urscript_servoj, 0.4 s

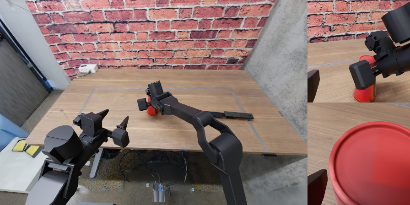R joints 31 129 100 -10 9 8, 540 42 99, 74 26 -62, 32 -95 -1, 73. L joints -10 41 28 7 13 -1, 299 162 266, 92 -38 -11, -38 -93 4, 86. Camera 17 12 637, 69 3 -73, 3 -100 -1
servoj([0.5390, 2.2533, 1.7378, -0.1660, 0.1599, 0.1374]) # right
rq_move(37) # right
servoj([-0.1677, 0.7232, 0.4961, 0.1185, 0.2234, -0.0092]) # left
rq_move(1) # left

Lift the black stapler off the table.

servoj([0.5430, 2.1982, 1.7066, -0.1907, 0.1629, 0.1385]) # right
rq_move(0) # left
